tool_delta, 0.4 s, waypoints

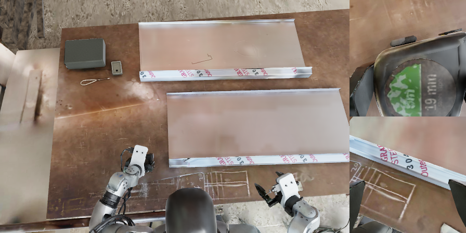R 316 929 148, -39 59 71, 90 6 44, 82. L -121 1094 252, 18 82 54, 96 -3 -27, 73. Camera 1126, 0 93 38, 100 0 0

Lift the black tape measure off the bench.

R500501500500500500500 L510510509531485451459
